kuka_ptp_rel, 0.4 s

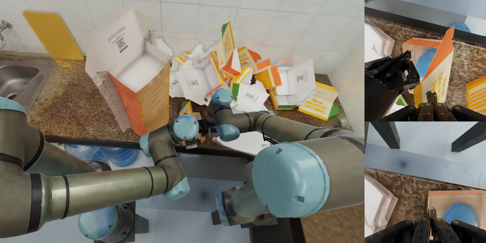R joints 93 -90 137 -138 -84 3, 360 -125 45, 0 12 -99, -1 99 12, 3. L joints 15 -97 134 -147 -64 -74, 357 -44 164, 50 -16 -85, -2 98 -20, 0. Camera -64 64 914, 50 -9 -86, -10 -99 4

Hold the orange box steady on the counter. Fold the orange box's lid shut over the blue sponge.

R: GRIP(3.2)
L: PTP_REL {A1 -0.06, A2 0.45, A3 -0.07, A4 -0.72, A5 -0.18, A6 -0.11}
L: GRIP(0.0)
